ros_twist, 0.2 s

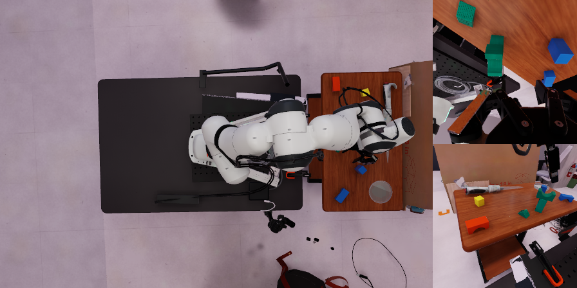R 501 -24 125, -36 -37 -86, 73 -69 -1, 56. Camera 9 69 2018, -3 -3 -100, 100 2 -3

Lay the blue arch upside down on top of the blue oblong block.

twist: {linear: {x: 0.017, y: -0.124, z: -0.019}, angular: {x: -0.01, y: -0.03, z: 0.15}}
gripper: {position: 0.055}
